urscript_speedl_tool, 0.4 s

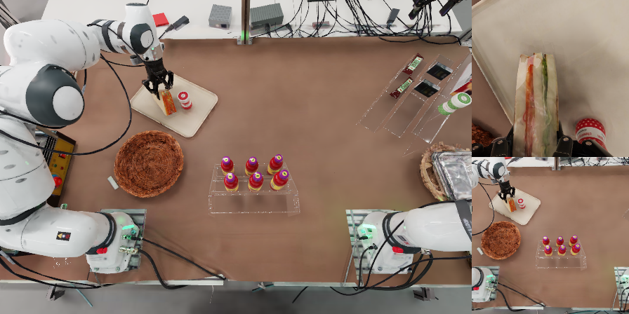R -348 842 589, -2 93 -36, 74 25 62, 45. Camera 932, -2 95 32, 100 2 0

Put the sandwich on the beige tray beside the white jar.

speedl(in_tool([0.008, 0.007, 0.029, 0.00, 0.00, 0.00]), a=5)
rq_move(241)
